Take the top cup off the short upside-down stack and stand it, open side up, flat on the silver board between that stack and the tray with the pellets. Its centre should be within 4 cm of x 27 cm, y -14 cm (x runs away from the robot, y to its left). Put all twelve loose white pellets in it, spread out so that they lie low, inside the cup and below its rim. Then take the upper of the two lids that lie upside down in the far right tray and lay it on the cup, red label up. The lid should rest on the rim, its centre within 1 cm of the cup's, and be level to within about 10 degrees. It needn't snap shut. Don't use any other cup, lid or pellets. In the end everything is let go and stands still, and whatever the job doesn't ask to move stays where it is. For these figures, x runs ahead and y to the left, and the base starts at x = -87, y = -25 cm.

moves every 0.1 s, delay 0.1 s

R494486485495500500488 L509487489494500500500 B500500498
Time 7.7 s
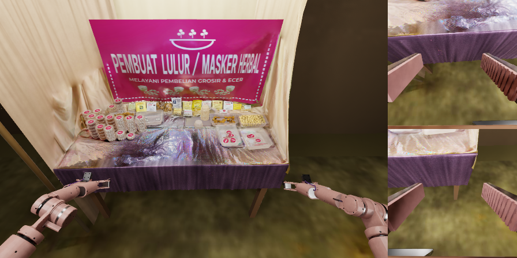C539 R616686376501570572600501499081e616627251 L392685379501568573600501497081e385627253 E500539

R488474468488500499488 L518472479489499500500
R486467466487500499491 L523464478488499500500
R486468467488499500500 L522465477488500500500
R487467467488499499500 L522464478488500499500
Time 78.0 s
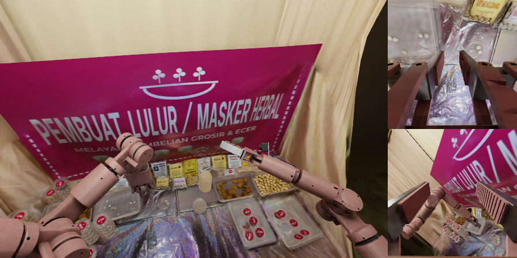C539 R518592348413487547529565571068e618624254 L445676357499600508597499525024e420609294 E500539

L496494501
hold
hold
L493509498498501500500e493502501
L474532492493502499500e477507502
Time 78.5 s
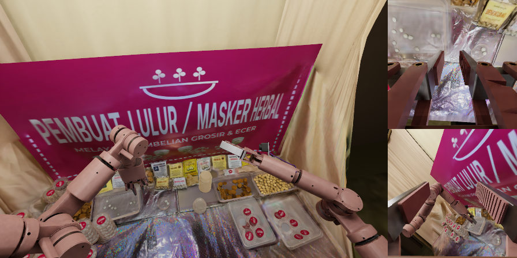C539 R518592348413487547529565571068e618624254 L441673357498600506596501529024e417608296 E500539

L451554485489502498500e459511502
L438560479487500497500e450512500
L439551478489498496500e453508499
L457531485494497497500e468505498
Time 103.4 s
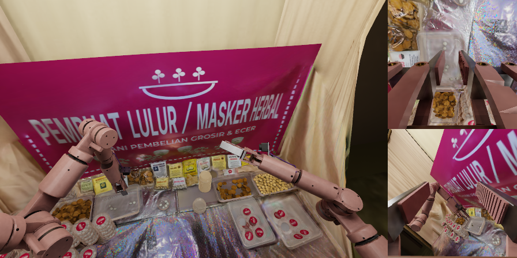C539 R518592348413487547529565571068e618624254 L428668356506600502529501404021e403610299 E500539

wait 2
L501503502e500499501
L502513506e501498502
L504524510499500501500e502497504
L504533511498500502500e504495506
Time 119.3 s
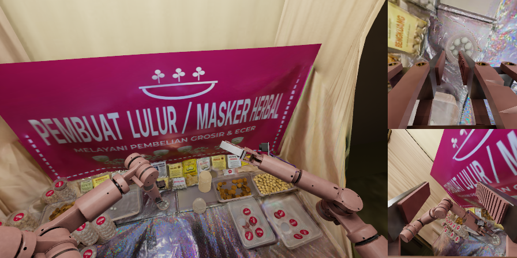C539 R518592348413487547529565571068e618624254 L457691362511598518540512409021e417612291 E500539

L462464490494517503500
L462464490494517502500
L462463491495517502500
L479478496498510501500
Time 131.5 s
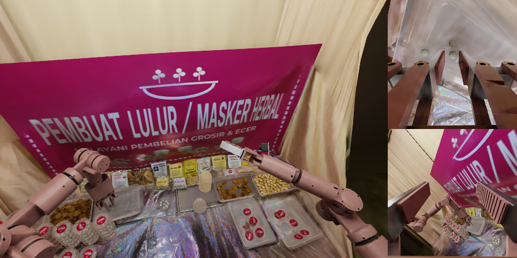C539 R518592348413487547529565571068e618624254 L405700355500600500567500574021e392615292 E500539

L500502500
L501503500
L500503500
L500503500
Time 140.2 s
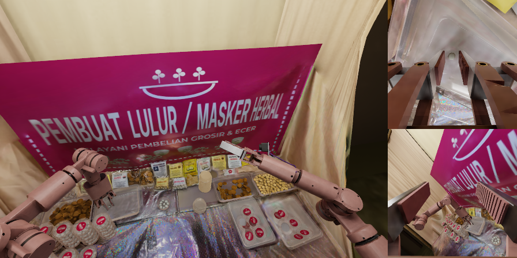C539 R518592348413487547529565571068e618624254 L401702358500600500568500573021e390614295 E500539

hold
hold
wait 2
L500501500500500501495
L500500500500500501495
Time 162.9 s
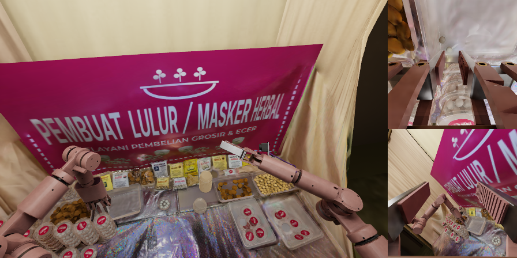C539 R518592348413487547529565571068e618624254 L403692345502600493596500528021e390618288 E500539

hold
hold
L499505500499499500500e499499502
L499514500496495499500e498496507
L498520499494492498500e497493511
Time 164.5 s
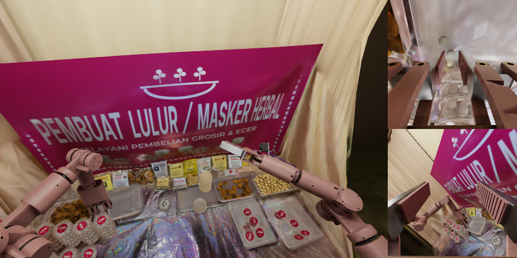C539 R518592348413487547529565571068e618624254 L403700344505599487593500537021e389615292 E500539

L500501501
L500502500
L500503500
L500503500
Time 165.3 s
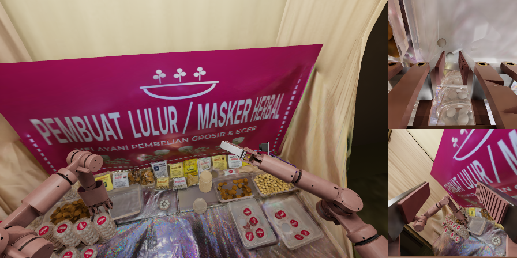C539 R518592348413487547529565571068e618624254 L403702345506599487593499537021e389616292 E500539

L500502500
L501502500
hold
hold
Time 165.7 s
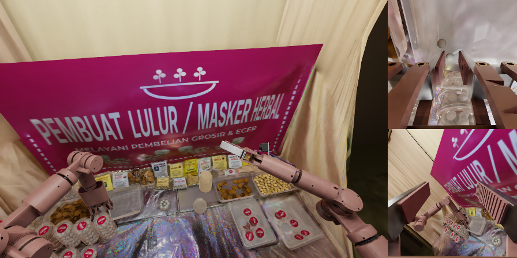C539 R518592348413487547529565571068e618624254 L403702345506599487593500537021e389616292 E500539

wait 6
L500500500500500500495
L500500500500500500495
L500500500500500500495
L500500500500500500490
L500500500500500500495
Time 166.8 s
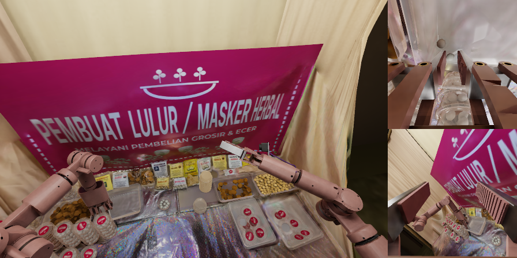C539 R518592348413487547529565571068e618624254 L403702345506599487593499537016e389616292 E500539

L500500500500500500493
hold
hold
hold
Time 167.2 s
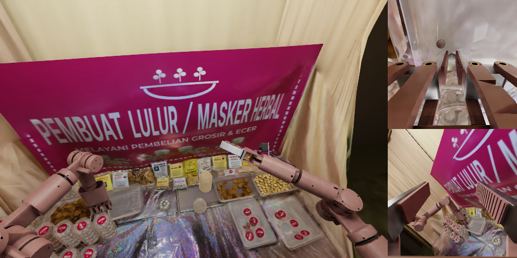C539 R518592348413487547529565571068e618624254 L403702345506599487593499537011e390615292 E500539

L504479501500500500505
L508458503
L521456509
L531461512
L536462512
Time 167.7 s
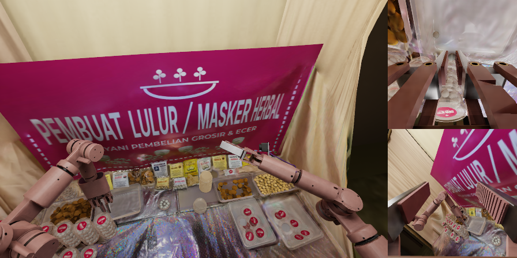C539 R518592348413487547529565571068e618624254 L409688346505599487593500537011e393614295 E500539

L536463512
L522479508
L507494504
hold
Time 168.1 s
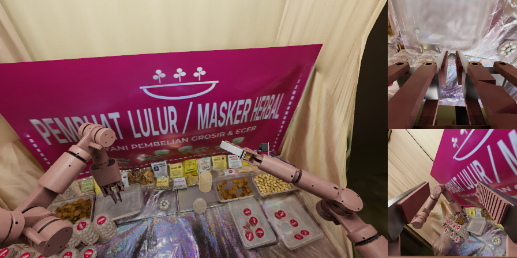C539 R518592348413487547529565571068e618624254 L421676350506599488593499536011e401609301 E500539

hold
hold
L503503502501500500500e501501499
L512512507504502501500e506503496
L525522511507505502500e512505492
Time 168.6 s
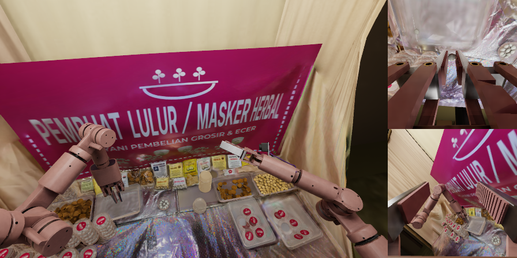C539 R518592348413487547529565571068e618624254 L421677351506599489593499536011e402610300 E500539

L538529514510507502500e516506489
L548531515512509501500e519507487
L555529513513512500500e520506486
L559523511514513498500e520506485
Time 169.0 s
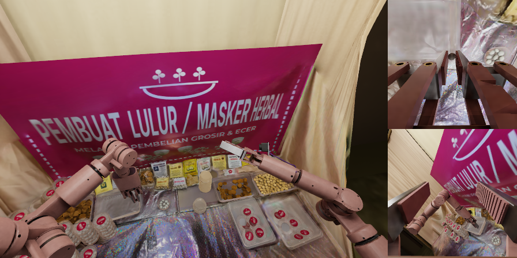C539 R518592348413487547529565571068e618624254 L439689358504600506597495525011e408612296 E500539

L557517507512512497500e518504486
L548512503509509497500e514502490
L531506501506506498500e509501494
L512502499502503500500e503501497
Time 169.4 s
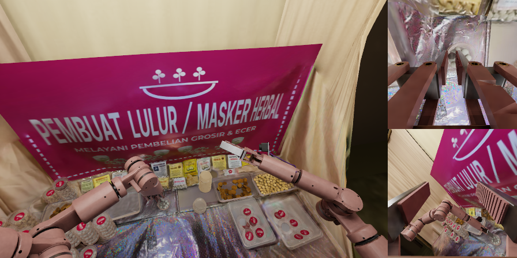C539 R518592348413487547529565571068e618624254 L460695361510597521599488509011e414613291 E500539

L502500499
hold
hold
hold
L500500500500500500514
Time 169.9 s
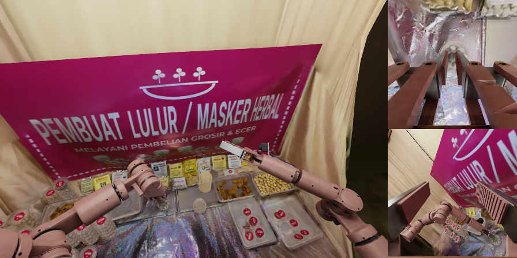C539 R518592348413487547529565571068e618624254 L462696361510597521599488507011e415613290 E500539

L500500500500500500511
L500500500500500500508
hold
hold
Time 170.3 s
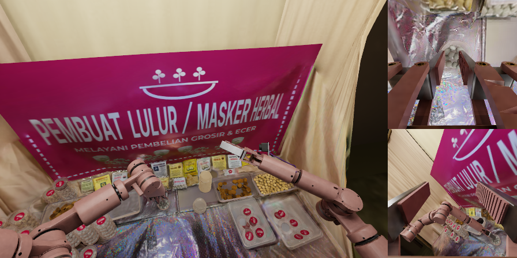C539 R518592348413487547529565571068e618624254 L462696361510597522599488507021e415613290 E500539

hold
L484485495497497501500
L467469490494495503500
L462463490494495504500
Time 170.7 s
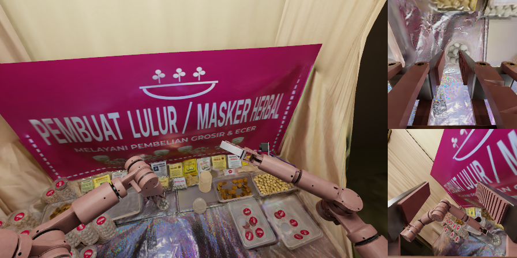C539 R518592348413487547529565571068e618624254 L457691359508598518599490510021e414614291 E500539

L463463490494495504500
L464463491494495504500
L464463491493495503500
L480478496496497501500
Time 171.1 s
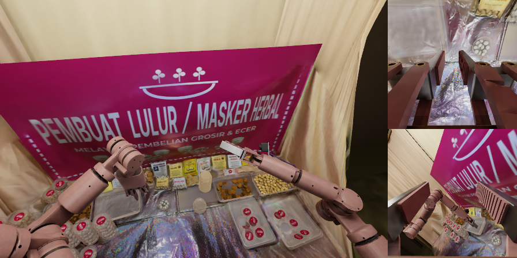C539 R518592348413487547529565571068e618624254 L440676354500600508598499519021e412613293 E500539

L495493501
hold
hold
L490508499e493503497
L462527495497500500500e476510492
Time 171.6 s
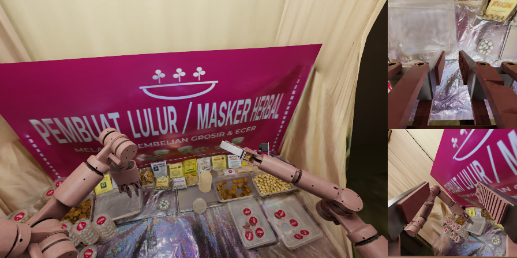C539 R518592348413487547529565571068e618624254 L436673354499600507598499520021e409612295 E500539

L430543489494500499500e458515485
L412545486495500499500e449515480
L415536486497499500500e452511480
L440522489e467506486
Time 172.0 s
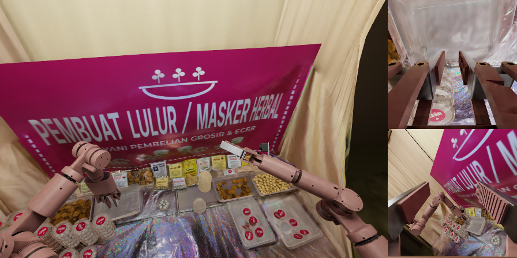C539 R518592348413487547529565571068e618624254 L408688350501600501598499519021e394617289 E500539

L475508495e487502494
L495501499
hold
hold
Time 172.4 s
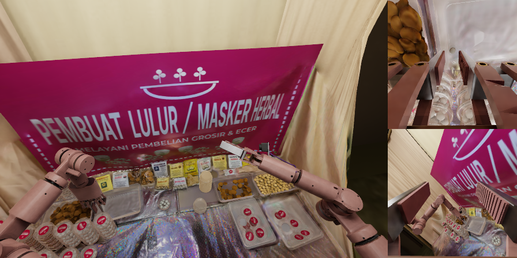C539 R518592348413487547529565571068e618624254 L397692348500600500598500520021e387619286 E500539

hold
L501501500500500501495
L503502501500500501495
L503504501500500500490
L501506501500500500491
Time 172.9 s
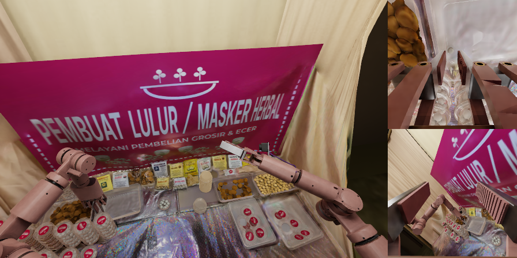C539 R518592348413487547529565571068e618624254 L398693348500600500598500520017e388619286 E500539

L500506500500500500492
L500505499500500500494
L499504500500500501495
L499504500500500501495
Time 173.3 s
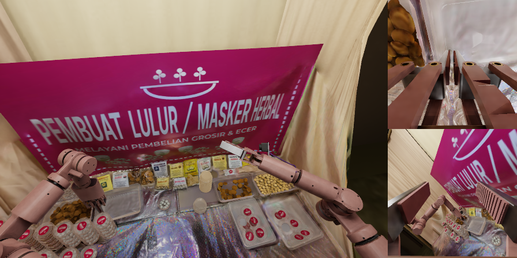C539 R518592348413487547529565571068e618624254 L398695349500600500598500520002e388619286 E500539

L500504500
L500504499
L500503499
L500503500499500500505
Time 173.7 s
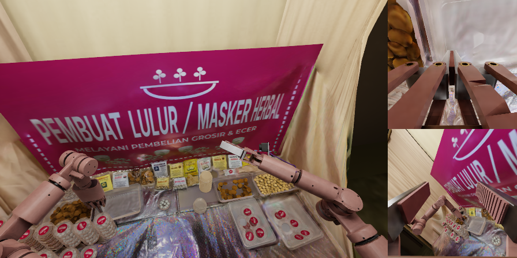C539 R518592348413487547529565571068e618624254 L398696349500600500598500520000e388619286 E500539

L500503500
L500503500
L500503500
L500503500
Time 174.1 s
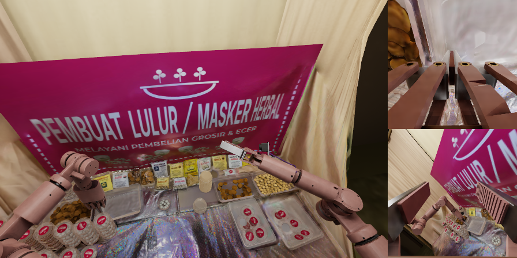C539 R518592348413487547529565571068e618624254 L398697349500600499598500520000e388619286 E500539

L500503500
L500503500
L500502500
L500502500
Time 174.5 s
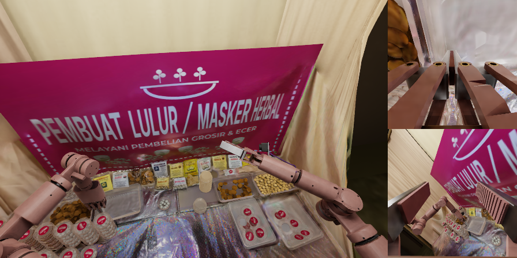C539 R518592348413487547529565571068e618624254 L398699349500600499598500520000e388619286 E500539

L500502499
hold
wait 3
L499502500
L500503501
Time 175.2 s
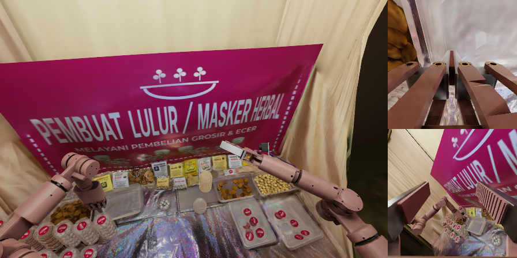C539 R518592348413487547529565571068e618624254 L398699349500600499598500520000e388619286 E500539

L500502500
L500502500
L500503500501499500500
L500503500
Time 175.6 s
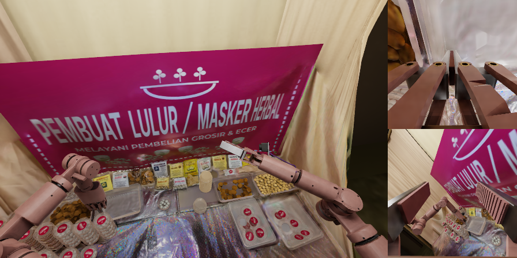C539 R518592348413487547529565571068e618624254 L398700349500600500598500520000e388619286 E500539

L500503499
L500502500
L500503500
L500500500
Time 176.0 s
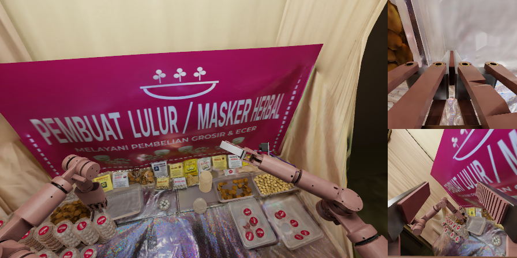C539 R518592348413487547529565571068e618624254 L398701349500600500598500520000e388619285 E500539

L500500500
L500500499
hold
L500498499
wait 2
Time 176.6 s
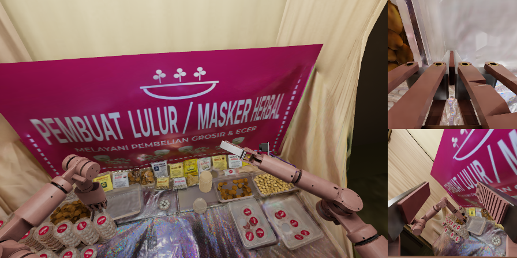C539 R518592348413487547529565571068e618624254 L398701349500600500598500520000e388619286 E500539

L500500502
L499502502
L499502503
L500500503
L500499503
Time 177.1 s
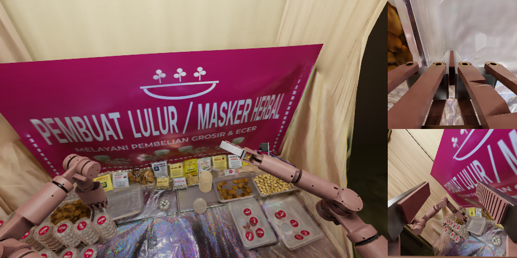C539 R518592348413487547529565571068e618624254 L398701350500600500598500520000e388619286 E500539

L500499502
L500499502
L499499502
L499499502
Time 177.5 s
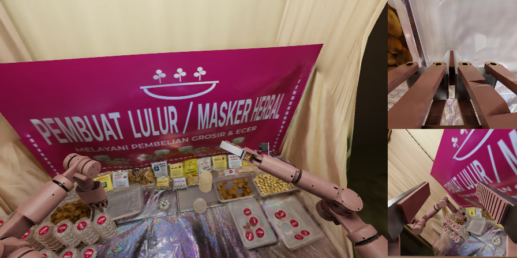C539 R518592348413487547529565571068e618624254 L399701350500600500598500520000e388618287 E500539

L500499503
L500499503
L499500502
hold
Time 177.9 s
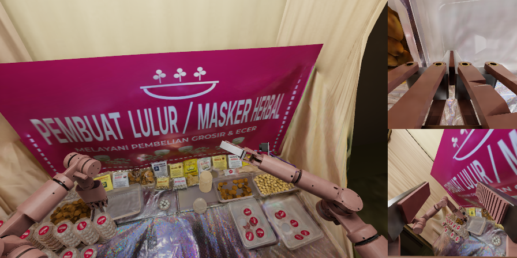C539 R518592348413487547529565571068e618624254 L398701351500600500598500521000e388618288 E500539

hold
L500501501
L500503501
L500500500
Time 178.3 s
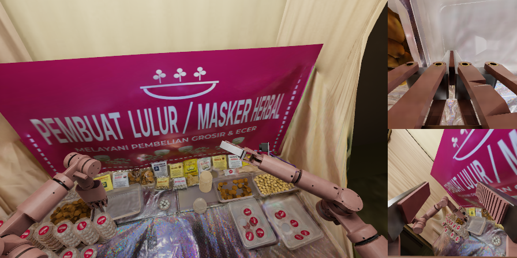C539 R518592348413487547529565571068e618624254 L398701351500600500598500521000e388618288 E500539

L500500500
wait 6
L500500501
L500500502
L501500503
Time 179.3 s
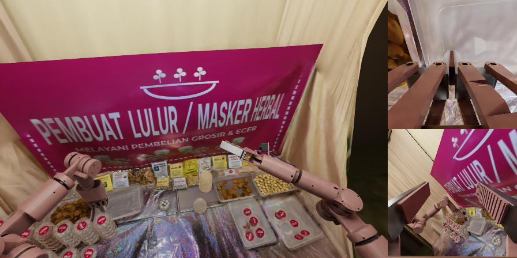C539 R518592348413487547529565571068e618624254 L398701352500600500598500521000e388617288 E500539

L501499503
L501499503500501499500
L501499503
L500499502
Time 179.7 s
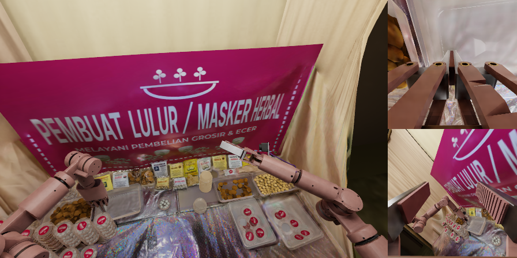C539 R518592348413487547529565571068e618624254 L398701353500600500598500520000e388617289 E500539

L500499503
L500499503
L501500503
hold
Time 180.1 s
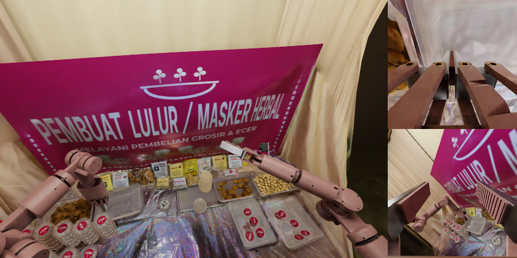C539 R518592348413487547529565571068e618624254 L398701354500600500598500520000e388616290 E500539

hold
L500501500
L500502500
L500500500
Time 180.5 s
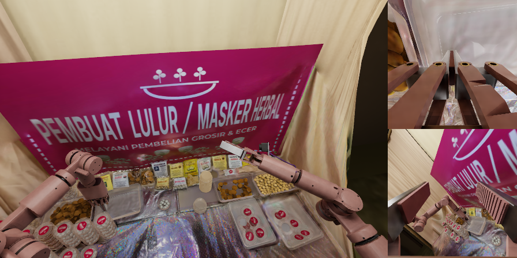C539 R518592348413487547529565571068e618624254 L398701354500600500598500520000e388616291 E500539

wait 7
L500490500500500500523
L500481500500500500523
L500480498500500500517
L501482495
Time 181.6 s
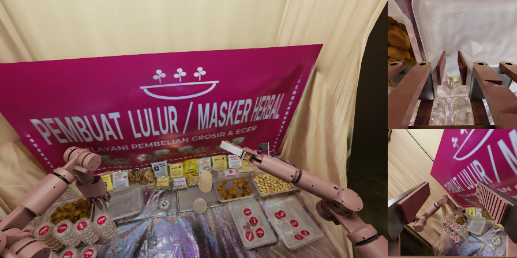C539 R518592348413487547529565571068e618624254 L399696354500600500598500519020e388616291 E500539

L501491497
L500498499
hold
hold
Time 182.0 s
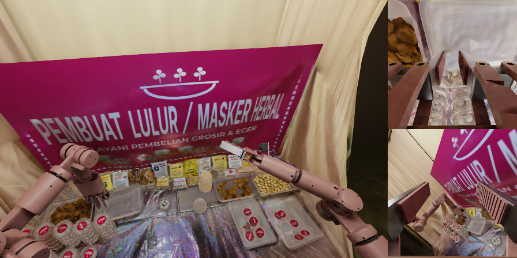C539 R518592348413487547529565571068e618624254 L399692353500600500598500519021e388616291 E500539

L500500501e500500500
L500501501500504500500e498500500
L499501503501509500500e495500500
L499501504502513499500e492499500
L499501504502517499500e490499500
L498502504502520499500e488498501
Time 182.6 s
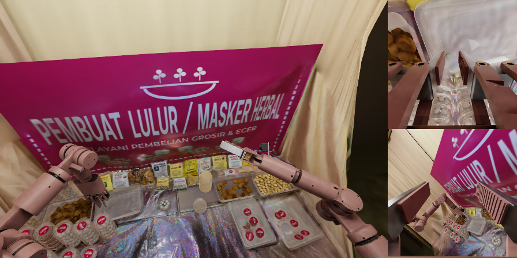C539 R518592348413487547529565571068e618624254 L399693354501600501600498504021e385616291 E500539

L498502504502522499500e486497501
L498502504502524499500e485497502
L498502504502525499500e485496502
L498503503502526499500e484496501
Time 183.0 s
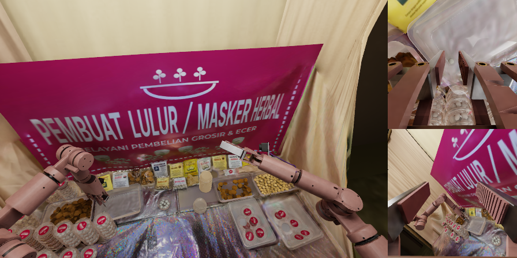C539 R518592348413487547529565571068e618624254 L398693356505600504595497469021e380615291 E500539

L498503501502527499500e483496500
L498503500503527499500e483496499
L498503499503527499500e484496499
L498503498502526499500e485495500
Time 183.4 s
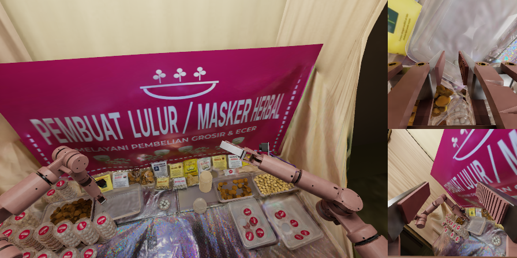C539 R518592348413487547529565571068e618624254 L398695357508600505574497433021e373614291 E500539

L498503498502524499500e486495501
L498503497502522499500e487495500
L498503496502519500500e488495500
L499502497501516500500e490496501
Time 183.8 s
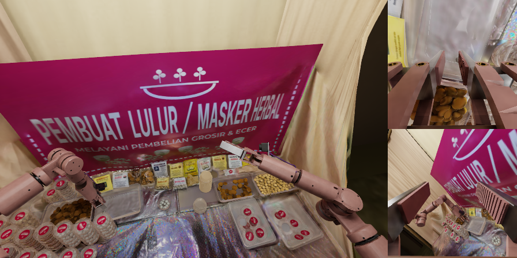C539 R518592348413487547529565571068e618624254 L398696356512599504546498411021e367612291 E500539

L499501497501513500500e493496501
L499501498501510499500e494498500
L499501499500506499500e497499500
Le499499500
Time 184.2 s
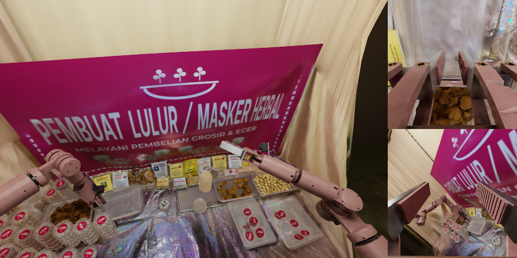C539 R518592348413487547529565571068e618624254 L398696355514599504529499404021e364610291 E500539

hold
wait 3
L501500502501500500500e505504497
L502499505503501500500e519512492
L504501502e533519487
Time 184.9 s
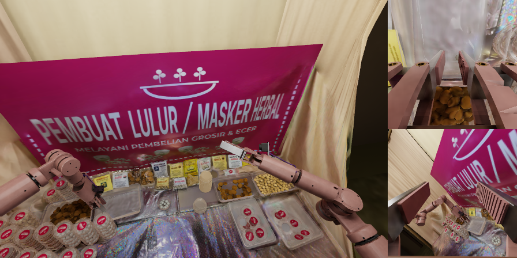C539 R518592348413487547529565571068e618624254 L397696356514599505528500404021e366612290 E500539

L504505493e542520485
L503508485498498500500e540516484
L503508484497498500500e528510489
L502504492e512504495
